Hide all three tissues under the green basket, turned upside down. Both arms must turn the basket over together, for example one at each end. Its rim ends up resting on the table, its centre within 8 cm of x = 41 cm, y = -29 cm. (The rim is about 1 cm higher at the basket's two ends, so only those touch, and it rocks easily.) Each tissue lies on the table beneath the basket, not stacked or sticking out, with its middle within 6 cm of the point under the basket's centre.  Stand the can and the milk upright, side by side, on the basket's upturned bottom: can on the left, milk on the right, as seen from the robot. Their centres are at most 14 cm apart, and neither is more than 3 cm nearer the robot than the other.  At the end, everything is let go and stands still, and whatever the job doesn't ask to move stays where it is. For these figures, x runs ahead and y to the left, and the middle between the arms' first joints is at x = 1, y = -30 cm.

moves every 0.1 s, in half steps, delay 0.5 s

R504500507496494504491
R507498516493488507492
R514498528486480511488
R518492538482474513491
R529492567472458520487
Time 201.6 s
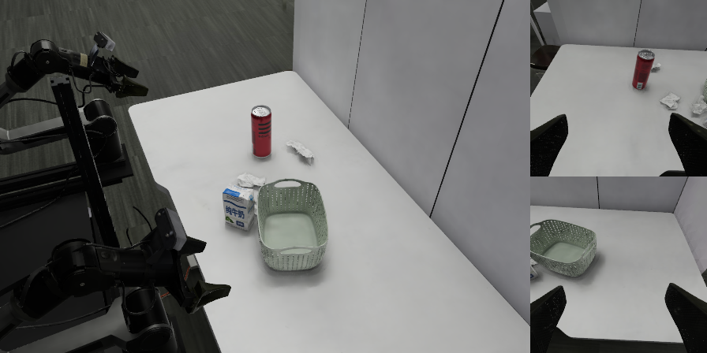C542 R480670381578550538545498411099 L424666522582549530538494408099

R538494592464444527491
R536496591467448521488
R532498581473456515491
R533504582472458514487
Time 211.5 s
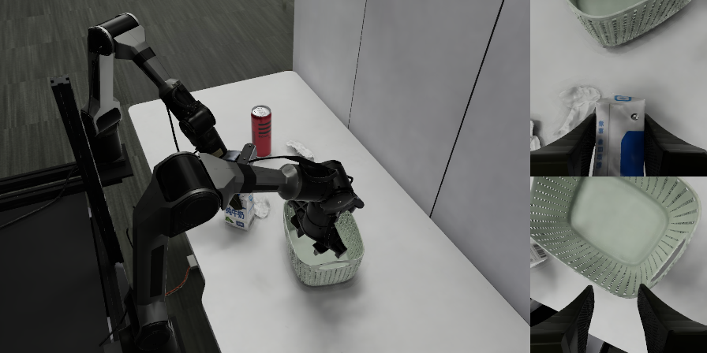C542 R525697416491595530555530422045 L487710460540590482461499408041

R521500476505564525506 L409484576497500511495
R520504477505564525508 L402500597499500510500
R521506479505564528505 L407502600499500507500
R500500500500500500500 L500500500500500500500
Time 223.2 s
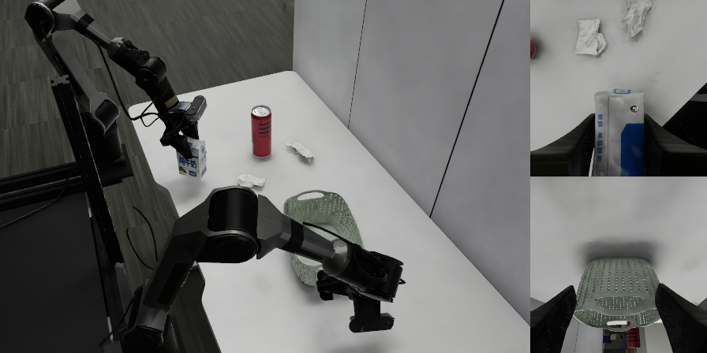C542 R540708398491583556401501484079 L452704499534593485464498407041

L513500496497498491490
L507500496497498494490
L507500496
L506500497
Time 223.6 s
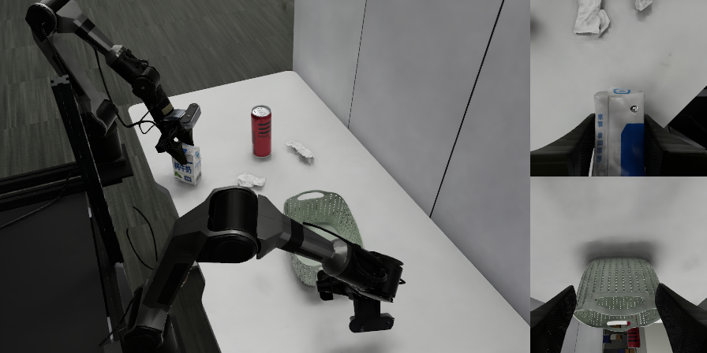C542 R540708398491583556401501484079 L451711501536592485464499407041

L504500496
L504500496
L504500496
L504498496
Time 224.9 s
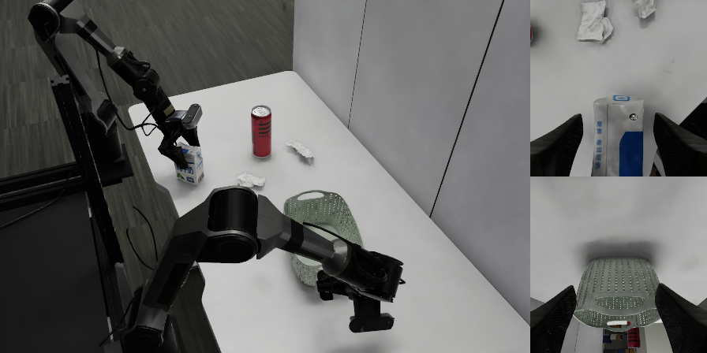C542 R540708398491583556401501484079 L453711501539591485464499407081

L493484499
L489470500
L480444506
L479422510
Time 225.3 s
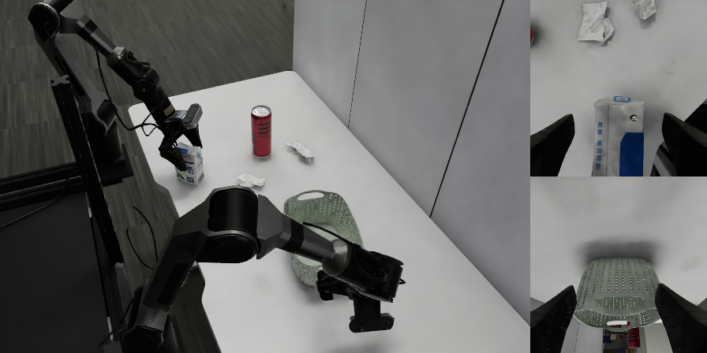C542 R540708398491583556401501484079 L453711501540590484464500407086

L500410525503486494500
L521406541504472490500
L563418558504454482506
L593432568504444476506
L614442573502440473506
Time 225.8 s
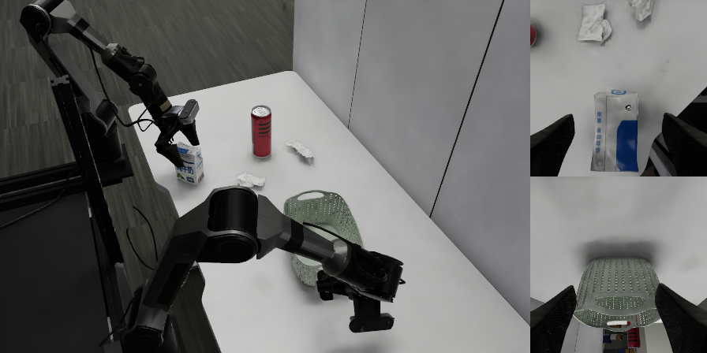C542 R540708398491583556401501484079 L450704501540590483464499407086

L625446576500440469500
L623452573496446467505
L617456567496450467500
L599476554496464473500
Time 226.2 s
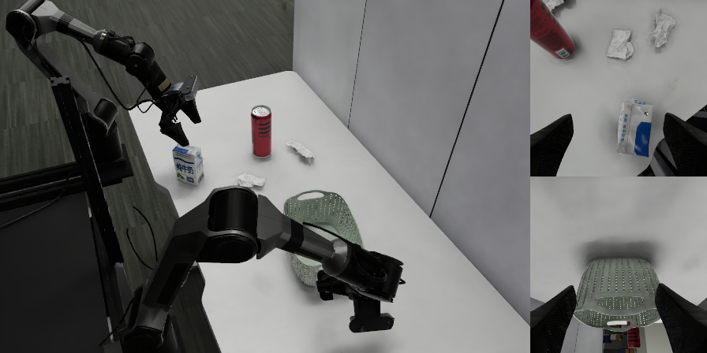C542 R540708398491583556401501484079 L458691508549587495484503401091

L585492543496474479500
L561506527497486486500
L544510516499492490500
L527502507500498494500
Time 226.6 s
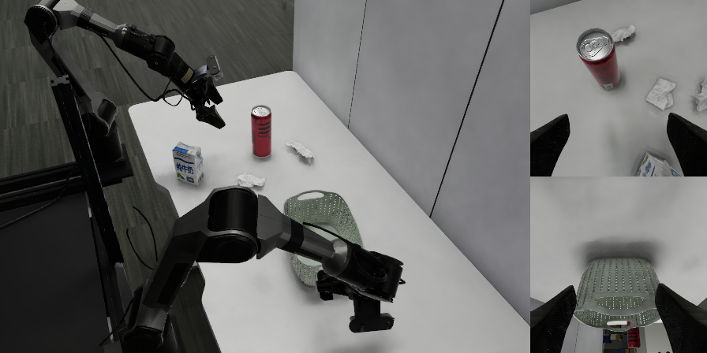C542 R540708398491583556401501484079 L477686520560579512516503401097

L517494503
L511488500
L508486500
L508486500
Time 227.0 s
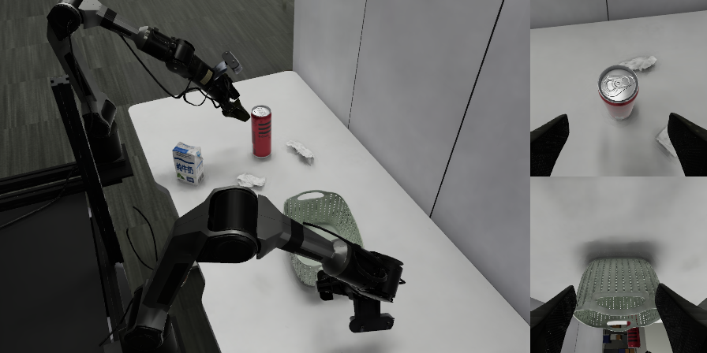C542 R540708398491583556401501484079 L487689526563576518527500404097

L508486500
L508486500
L508486500
L506488500
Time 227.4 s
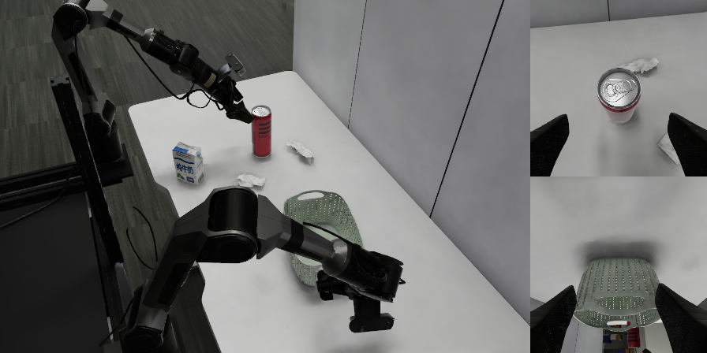C542 R540708398491583556401501484079 L488690526563576518528500404097

L503492500
L503494500
L503494500
L503496500
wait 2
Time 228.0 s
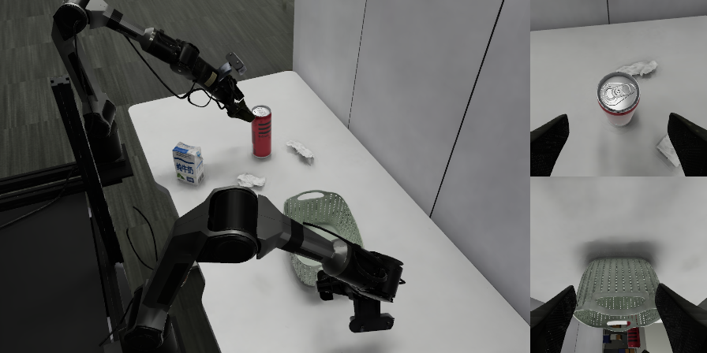C542 R540708398491583556401501484079 L489689526564575518528500404097

L510508504500498497500
L521520507
L531534512499496499500
L535542513
L535544513500496500500
L535544513
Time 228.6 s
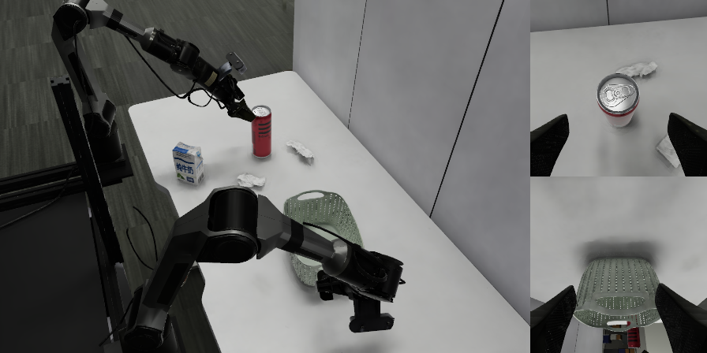C542 R540708398491583556401501484079 L490689526564574518528500404097

L530536510
L524528510
L516518507
L511514506
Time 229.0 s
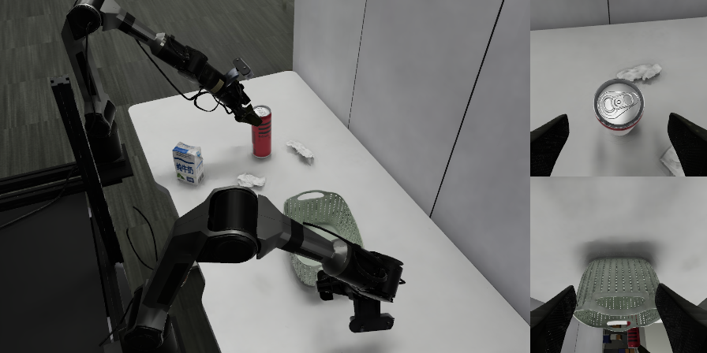C542 R540708398491583556401501484079 L495695528564574519529500404097

L506508503501498499460
L503504503501498499460
L500500503500498500460
L499500501500498500474
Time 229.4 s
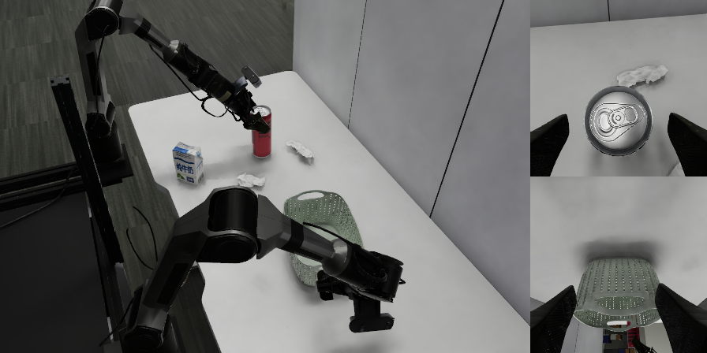C542 R540708398492583556401501484079 L499701529564574519529500404097

L499502501500500500483
L499502501500498500483
L499502501500498500483
hold
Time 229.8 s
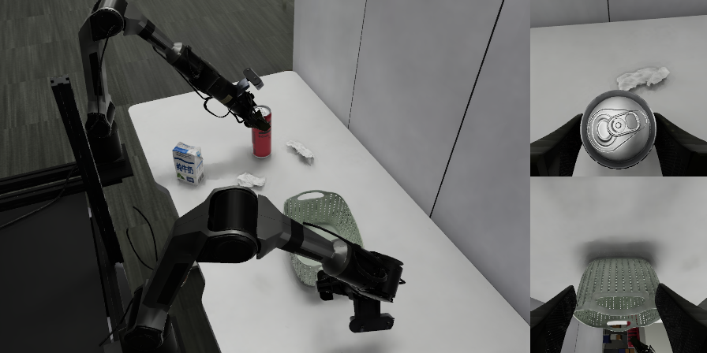C542 R540708398492583556401501484079 L500702530565574520529500404061

hold
hold
hold
hold
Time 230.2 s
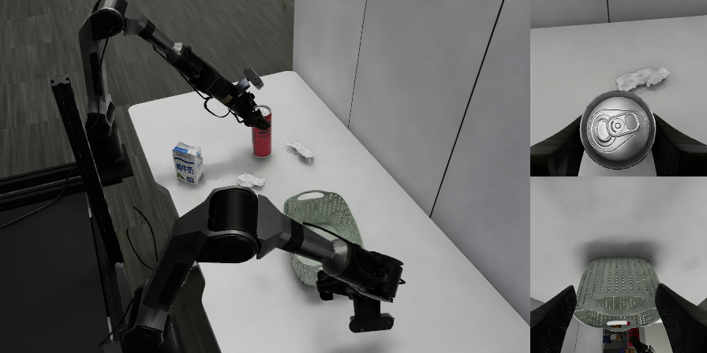C542 R540708398492583556401501484079 L500702530565574520529500404056

L496502501
hold
hold
L499496501
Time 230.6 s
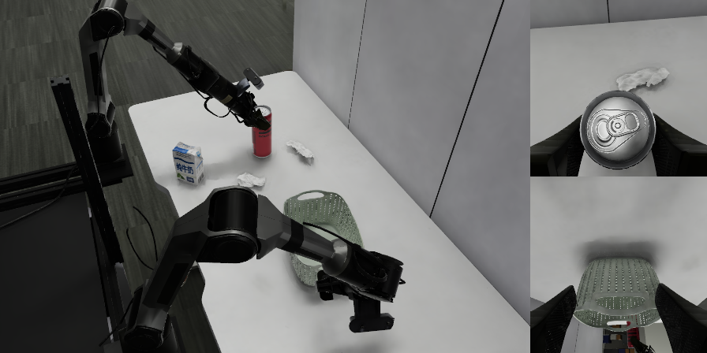C542 R540708398492583556401501484079 L500702530565574520529500404056

L499488501
L500478503
L500466503
L506448503
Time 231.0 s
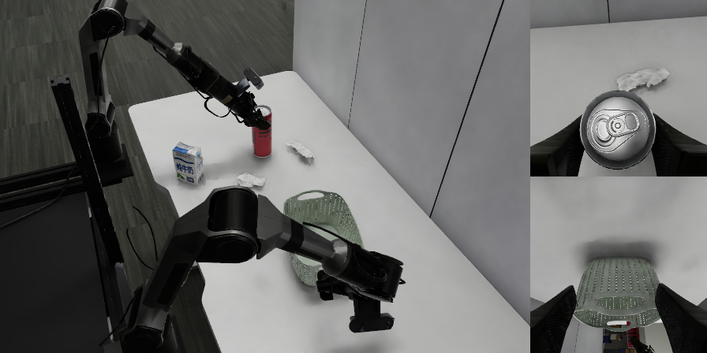C542 R540708398492583556401501484079 L500702530565573520529500404056

L513430501
L551412486503504492490
L584402468501510490490
L612412448501516490490
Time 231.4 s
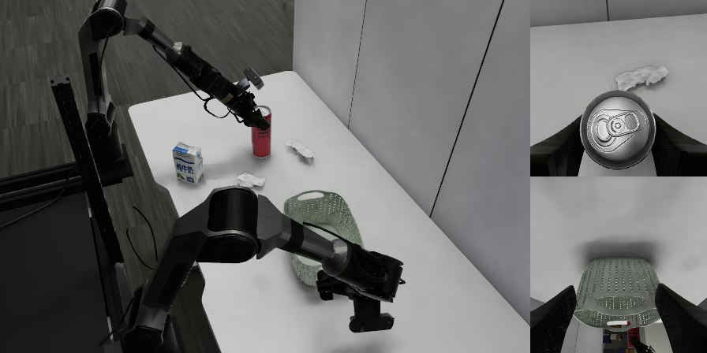C542 R540708398492583556401501484079 L500702529563575519529499404056

L625432436501518493490
L628452430500518494490
L626460429499518496490
L628466430500520494490
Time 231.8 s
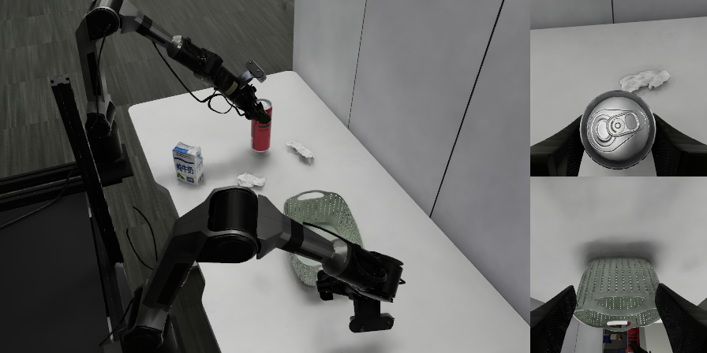C542 R540708398492583556401501484079 L504693530562576521530501405056

L628468427499520493490
L622478427499520490490
L616484427499522490490
L597498438499520490490
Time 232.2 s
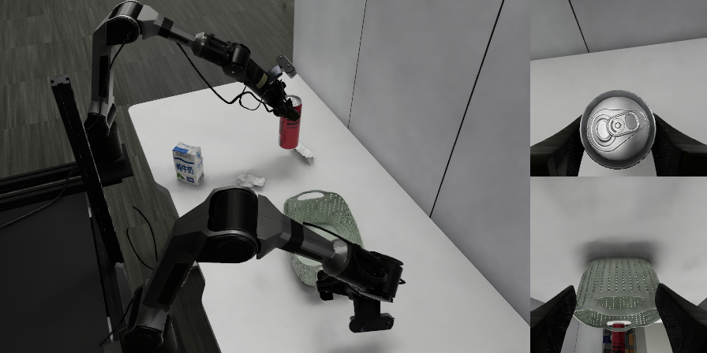C542 R540708398492583556401501484079 L525689520563576516522502403056

L578508448499518487490
L550514465497512489490
L531514478499508487490
L524496485499506484490
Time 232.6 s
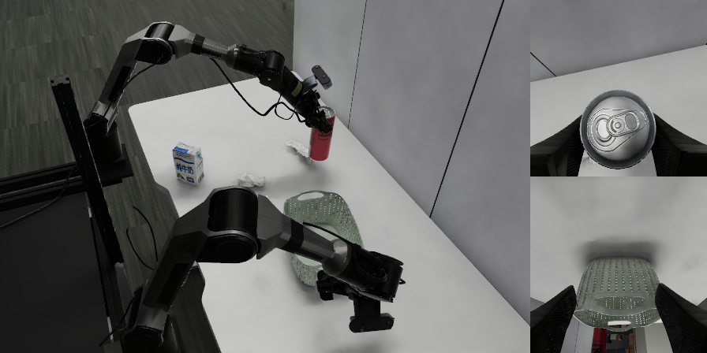C542 R540708398492583556401501484079 L544692509563577509513501401056

L518496487499504487490
L513494490499504490490
L509494492500504494490
L506492492
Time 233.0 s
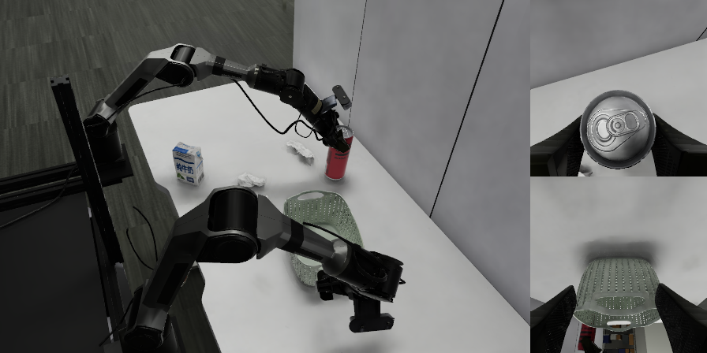C542 R540708398492583556401501484079 L552701504563577505507501400056

L506492492
L506494492
L506494492
L506492492
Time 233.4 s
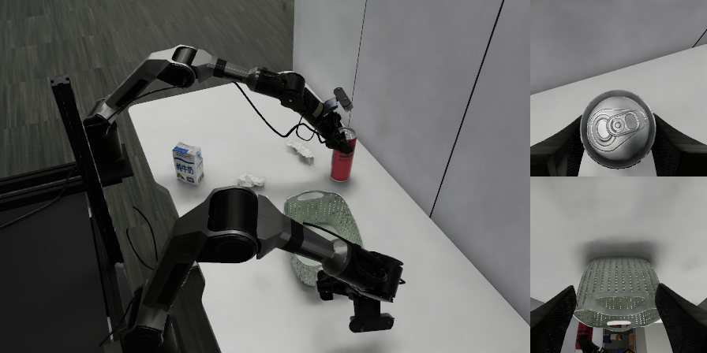C542 R540708398492583556401501484079 L554701503566575504507500400056

L506492492
L506494492
L504494493
L504492493
L504494493
L504494493
L506492492
L506494492
L504492493
L504492493
L504494493
L506494492
L504494493
L504494493
L504492493
L506492492
L504494493
L506494492
L504494493501502496540
L504492493501502496540
L504494493500502497534
L503494492500504497514
L503496492
L504494493
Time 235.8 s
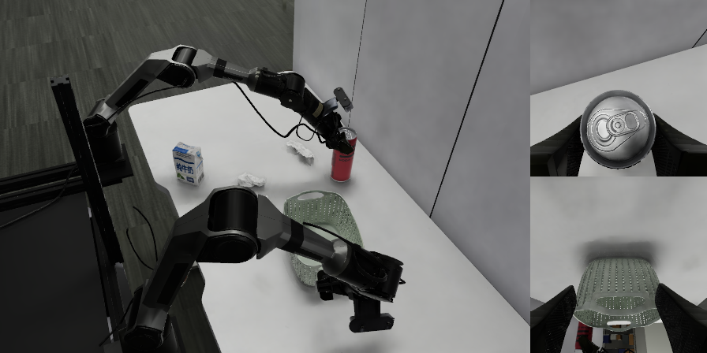C542 R540708398492583556401501484079 L554701503566575504507500400065

L503494494
L501496493
L494482491
L486470491
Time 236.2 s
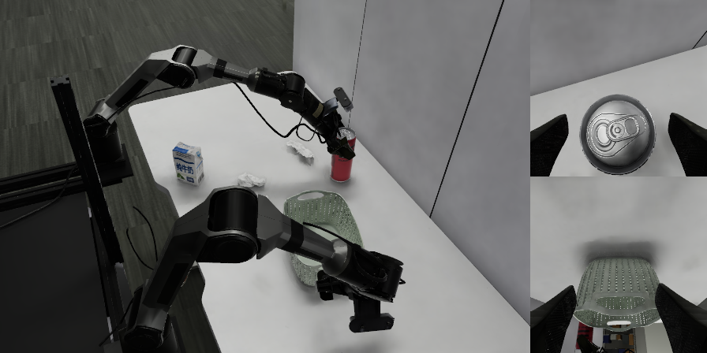C542 R540708398492583556401501484079 L554701503567574504507500400098

L468448493
L455426491501504499500
L445430507507516504500
L439444521515528513500
L443480536521542521494
L450506549521550527494
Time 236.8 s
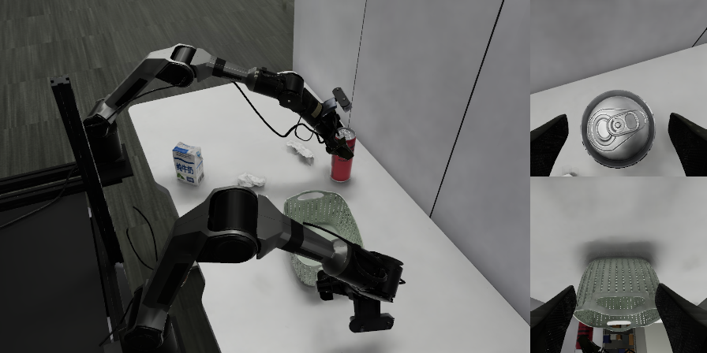C542 R540708398492583556401501484079 L552700503566575504507500400098

L457522553521556527490
L460526553520560526493
L464524552515564521490
L467526552514566520493
